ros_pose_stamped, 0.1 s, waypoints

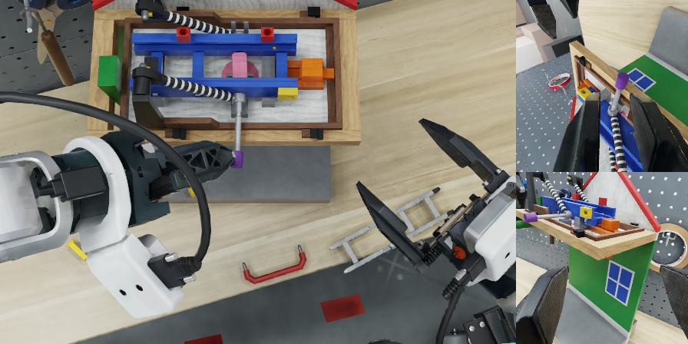R 240 -89 248, 86 51 8, 50 -86 11, 69. L 265 57 292, 17 -76 -62, 11 65 -76, 21. Camera 116 59 791, 26 -6 -96, -24 -97 0
right_pose: {position: {x: 0.2403, y: -0.0892, z: 0.2479}, orientation: {x: -0.643, y: -0.217, z: -0.718, w: 0.155}}
right_gripper: {position: 0.0691}
left_pose: {position: {x: 0.2647, y: 0.0572, z: 0.2917}, orientation: {x: 0.015, y: 0.901, z: -0.421, w: 0.102}}
left_gripper: {position: 0.0210}

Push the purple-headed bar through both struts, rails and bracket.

right_pose: {position: {x: 0.2396, y: -0.0892, z: 0.2478}, orientation: {x: -0.647, y: -0.217, z: -0.714, w: 0.155}}
right_gripper: {position: 0.0701}
left_pose: {position: {x: 0.2638, y: 0.0620, z: 0.2880}, orientation: {x: 0.003, y: 0.900, z: -0.424, w: 0.096}}
left_gripper: {position: 0.0218}
